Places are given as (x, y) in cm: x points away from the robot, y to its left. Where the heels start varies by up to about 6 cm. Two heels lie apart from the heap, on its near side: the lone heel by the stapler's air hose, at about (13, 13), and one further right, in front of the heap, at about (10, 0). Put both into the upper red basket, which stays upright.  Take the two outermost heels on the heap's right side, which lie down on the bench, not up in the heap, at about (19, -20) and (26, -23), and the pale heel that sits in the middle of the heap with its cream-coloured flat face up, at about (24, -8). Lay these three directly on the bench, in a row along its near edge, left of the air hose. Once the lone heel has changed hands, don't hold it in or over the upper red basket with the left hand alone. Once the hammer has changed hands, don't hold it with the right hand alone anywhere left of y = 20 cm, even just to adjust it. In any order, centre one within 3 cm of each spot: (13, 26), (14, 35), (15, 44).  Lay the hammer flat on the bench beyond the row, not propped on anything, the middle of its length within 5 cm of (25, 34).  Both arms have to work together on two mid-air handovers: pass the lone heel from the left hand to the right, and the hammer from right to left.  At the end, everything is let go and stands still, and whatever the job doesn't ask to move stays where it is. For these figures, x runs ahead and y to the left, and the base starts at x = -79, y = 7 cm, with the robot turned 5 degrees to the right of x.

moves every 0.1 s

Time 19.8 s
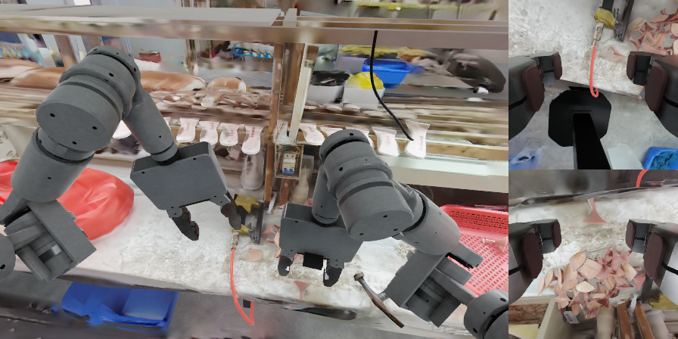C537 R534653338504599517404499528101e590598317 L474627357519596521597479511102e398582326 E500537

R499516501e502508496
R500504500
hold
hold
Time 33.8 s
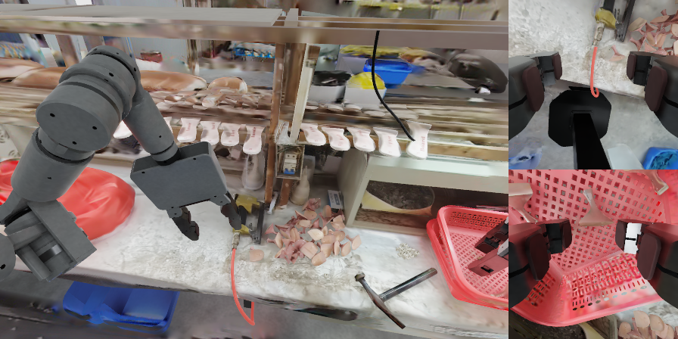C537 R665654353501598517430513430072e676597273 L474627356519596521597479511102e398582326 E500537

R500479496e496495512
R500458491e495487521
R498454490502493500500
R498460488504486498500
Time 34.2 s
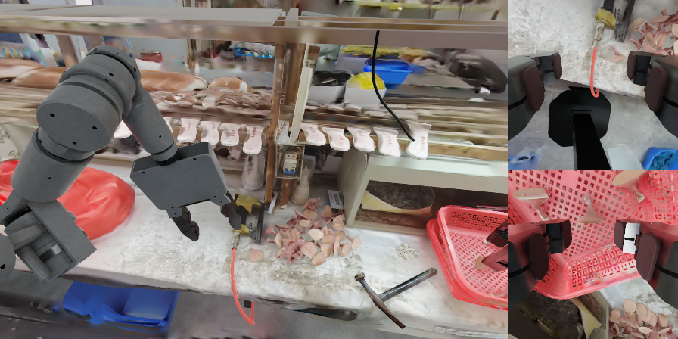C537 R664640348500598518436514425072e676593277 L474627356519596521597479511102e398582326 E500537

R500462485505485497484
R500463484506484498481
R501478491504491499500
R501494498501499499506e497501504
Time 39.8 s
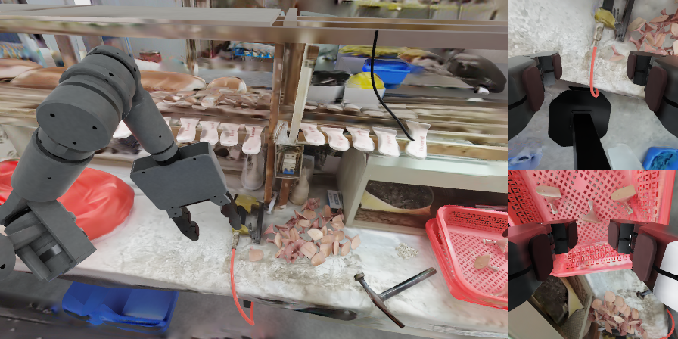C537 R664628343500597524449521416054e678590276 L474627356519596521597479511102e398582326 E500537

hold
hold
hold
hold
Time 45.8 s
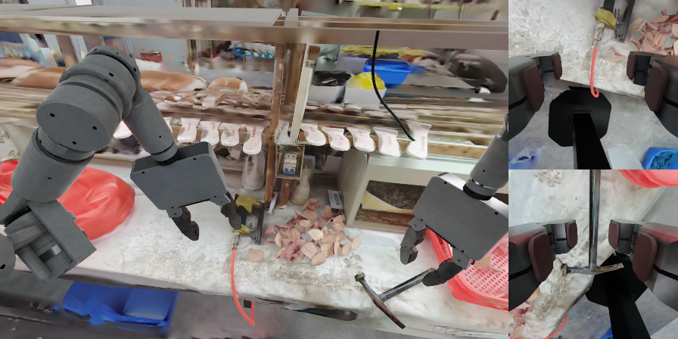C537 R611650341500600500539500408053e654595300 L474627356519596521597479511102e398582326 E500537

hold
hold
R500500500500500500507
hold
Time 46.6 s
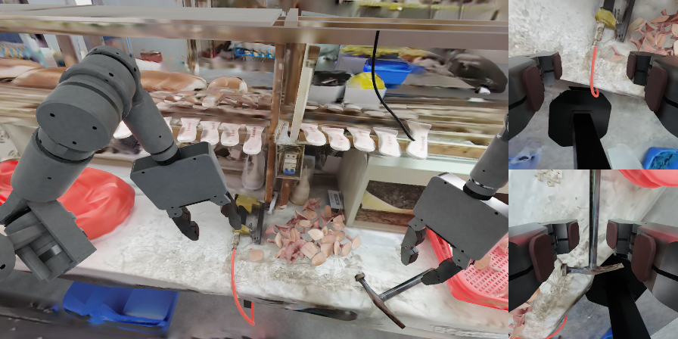C537 R611650341500600500539500408052e654595300 L474627356519596521597479511102e398582326 E500537

R500500500500500500505
hold
hold
R500501500500500500505
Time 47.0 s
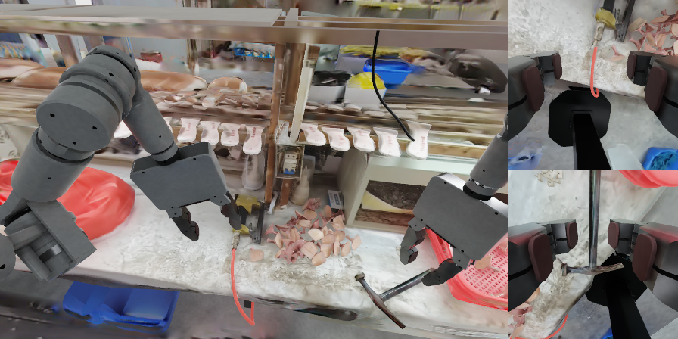C537 R611650341500600500539500408054e654595300 L474627356519596521597479511102e398582326 E500537

hold
hold
hold
hold
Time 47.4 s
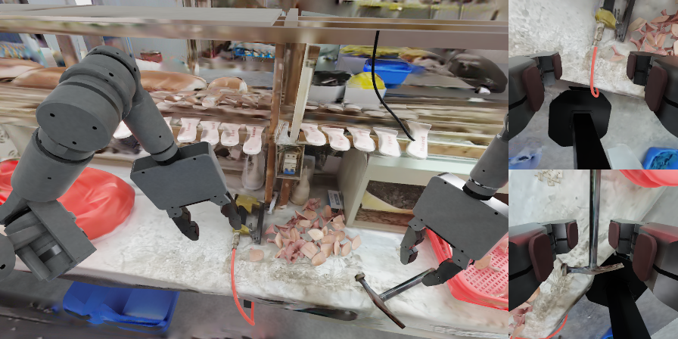C537 R611650341500600500539500408052e654595300 L474627356519596521597479511102e398582326 E500537

hold
hold
hold
hold
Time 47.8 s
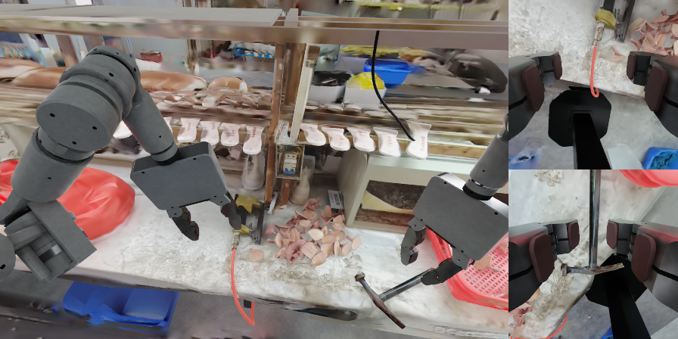C537 R611650341500600500539500408052e654595300 L474627356519596521597479511102e398582326 E500537

hold
hold
hold
hold
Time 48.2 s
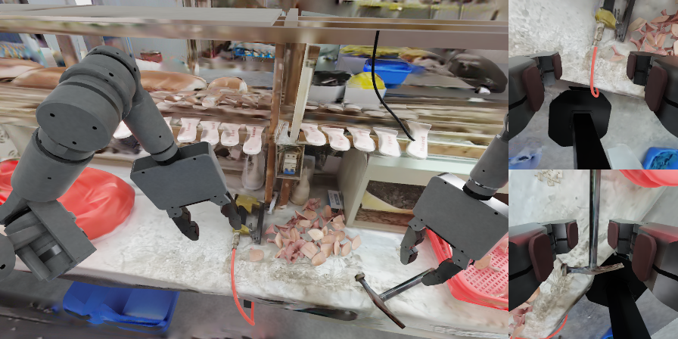C537 R611650341500600500539500408054e654595300 L474627356519596521597479511102e398582326 E500537

hold
hold
hold
hold
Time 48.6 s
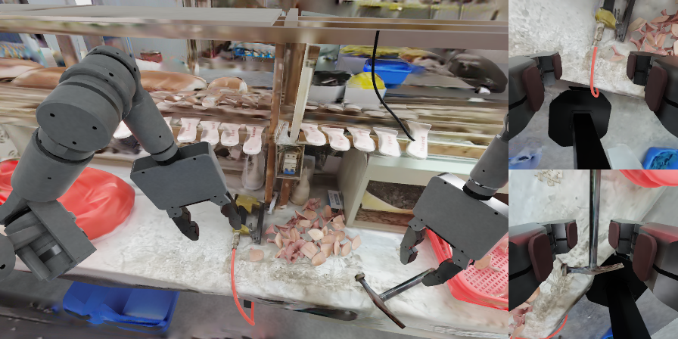C537 R611650341500600500539500408053e654595300 L474627356519596521597479511102e398582326 E500537

hold
hold
R500500500500500500505
hold
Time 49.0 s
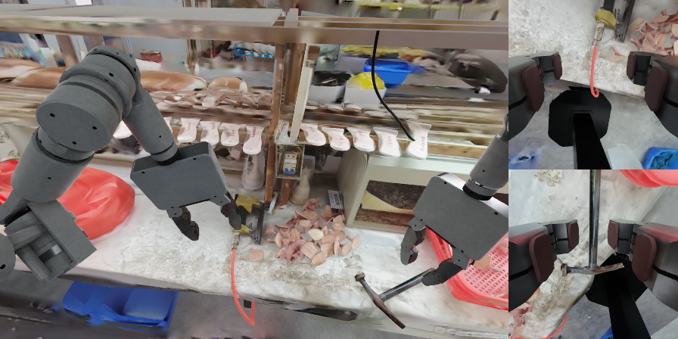C537 R611650341500600500539500408050e654595300 L474627356519596521597479511102e398582326 E500537

hold
R500500500500500500506
hold
hold
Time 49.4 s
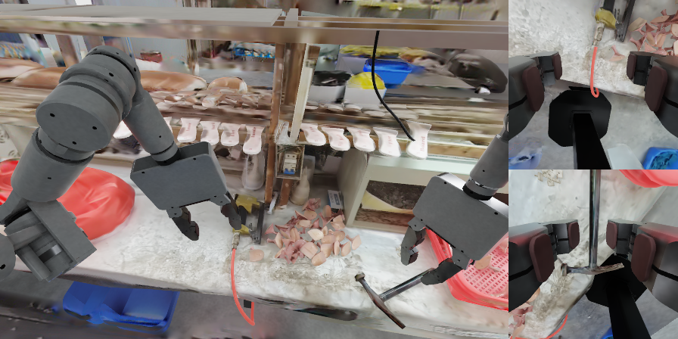C537 R611650341500600500539500408052e654595300 L474627356519596521597479511102e398582326 E500537

R500500500500500500506
hold
hold
R500500500500500500506
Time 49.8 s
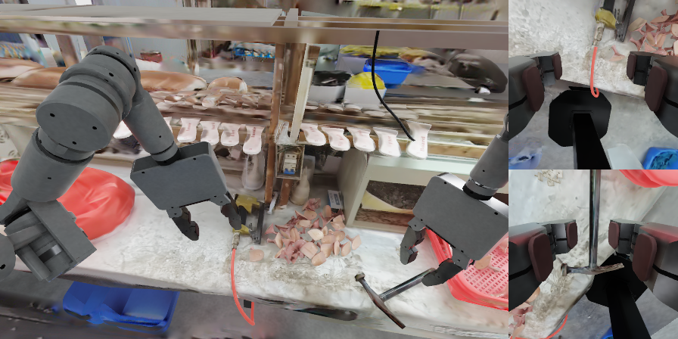C537 R611650341500600500539500408054e654595300 L474627356519596521597479511102e398582326 E500537

hold
hold
R500500500500500500505
hold
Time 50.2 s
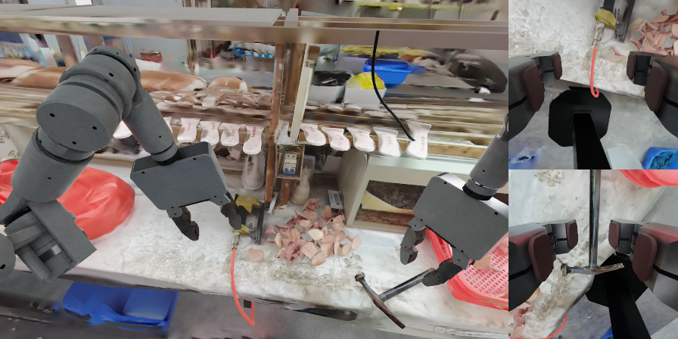C537 R611650341500600500539500408052e654595300 L474627356519596521597479511102e398582326 E500537

hold
hold
hold
hold
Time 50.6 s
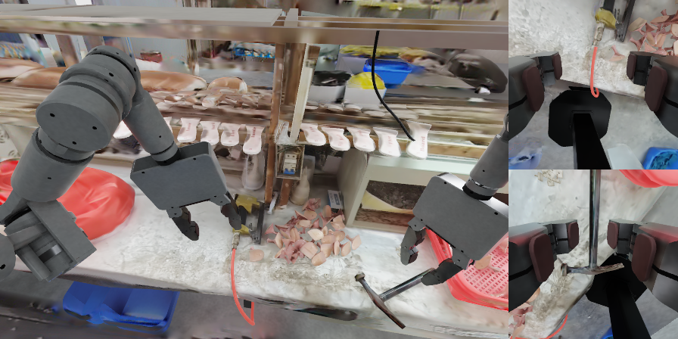C537 R611650341500600500539500408051e654595300 L474627356519596521597479511102e398582326 E500537

hold
hold
hold
hold
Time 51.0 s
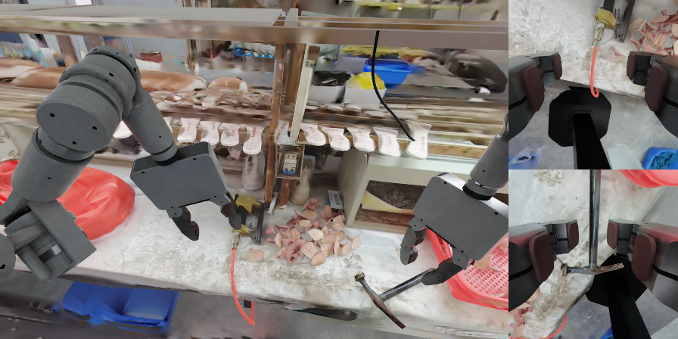C537 R611650341500600500539500408053e654595300 L474627356519596521597479511102e398582326 E500537

R501500500500500500505
hold
hold
R500500500500500500505
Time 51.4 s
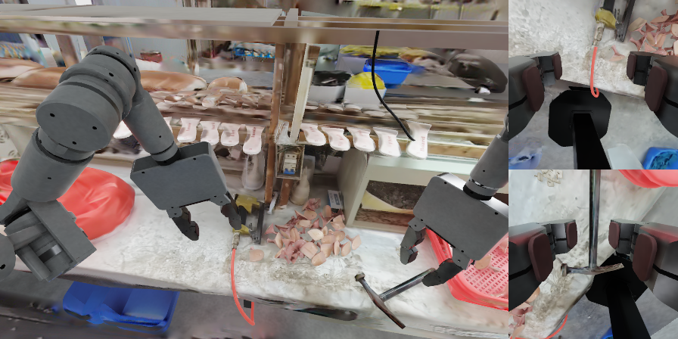C537 R611650341500600500539500408054e655595300 L474627356519596521597479511102e398582326 E500537

hold
hold
R500500500500500500506
hold
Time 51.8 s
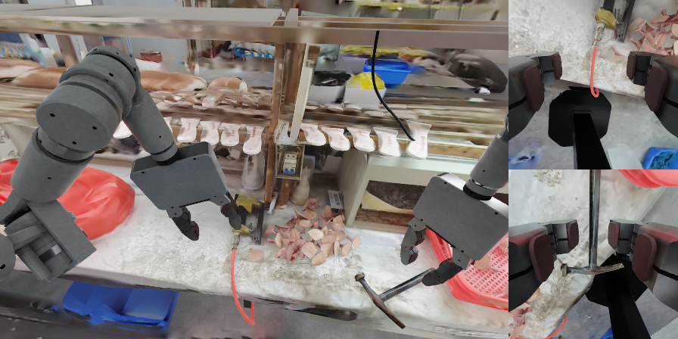C537 R611650341500600500539500408050e655595300 L474627356519596521597479511102e398582326 E500537

hold
R500500500500500500507
hold
hold
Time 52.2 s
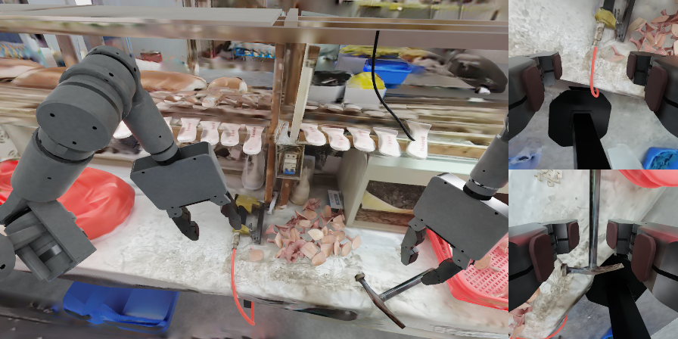C537 R611650341500600500539500408052e655595300 L474627356519596521597479511102e398582326 E500537

R500500500500500500506
R500506500 L500500500500500500465
R500512500 L500500500500500500465
R500514498499500499505e490518498 L500500500500500500505
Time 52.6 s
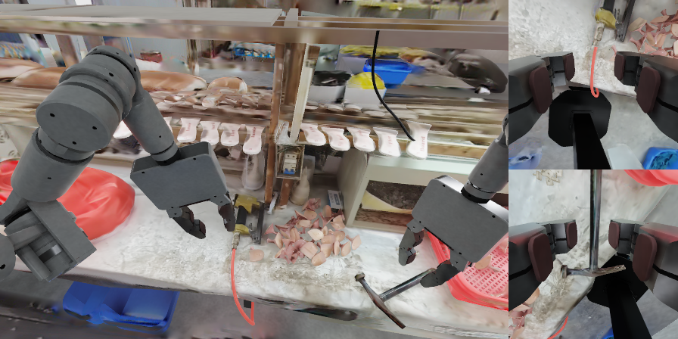C537 R612653341500600500538500408054e655597299 L474627357519596521597479511067e398582326 E500537

R500514498e487521498 Le506506498
R497510499 Le507507498
R499509499500499500506
R500512499
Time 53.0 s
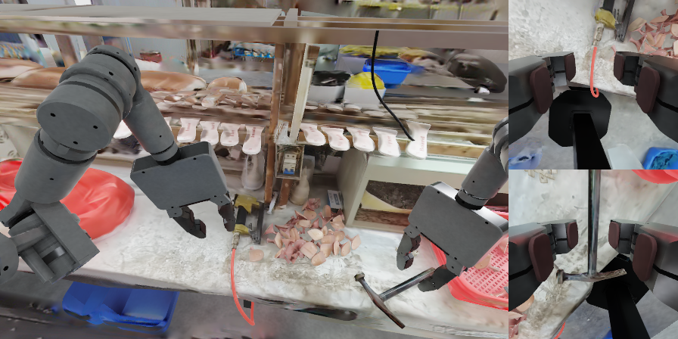C537 R611658341501600500539500408052e651603298 L474627356518596521597479511066e399583326 E500537

R500515499e492518494
R500515499e490519494
R497510498
R500509499
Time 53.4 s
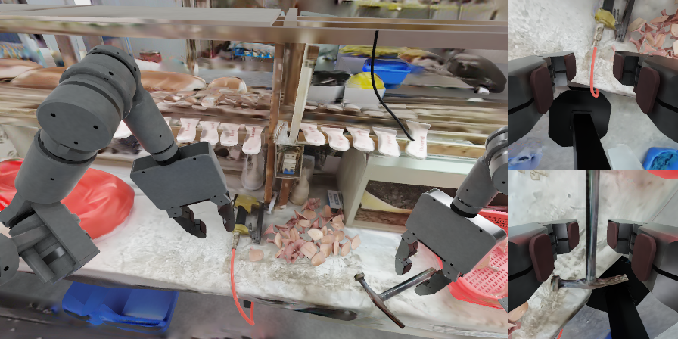C537 R611663341501600500539499408052e649608296 L474627357518596521597479511067e400583326 E500537

R500512500 Le505505498
R500514499e495513493 Le505505498
R500515499e494514493
R498512499
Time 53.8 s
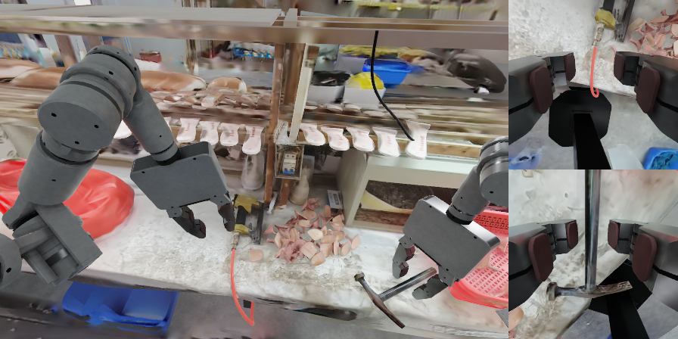C537 R612668341501600500539500408054e649612293 L474627357518596521597479511068e401584325 E500537

R500509499
R500506499500500500478
R500504499500500500481
R500504500500500500496
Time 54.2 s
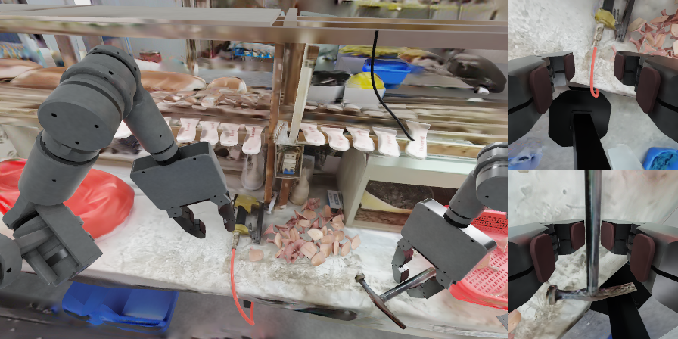C537 R611670341500600500539500408025e649613292 L474627357518596521597479511068e401584325 E500537

R500505500e494507498
R500506500e493508498
R499505500
R500505499500500500494
